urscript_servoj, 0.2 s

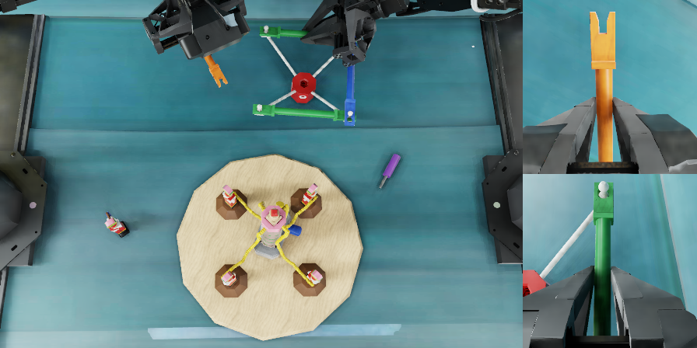R joints -51 18 25 82 35 -113, 297 -74 79, 6 77 -64, 100 -8 0, 11. L joints 39 22 -3 -11 74 103, 247 98 103, -18 -7 -98, -46 89 2, 10. Camera -160 12 775, 28 -1 -96, 0 -100 1
servoj([-0.8853, 0.3089, 0.4446, 1.4284, 0.6068, -1.9688]) # right
rq_move(213) # right
servoj([0.6767, 0.3783, -0.0499, -0.1965, 1.2964, 1.7998]) # left
rq_move(218) # left

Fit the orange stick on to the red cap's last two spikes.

rq_move(248) # right
servoj([0.6316, 0.4233, -0.1760, -0.1928, 1.3734, 1.8612]) # left
rq_move(255) # left
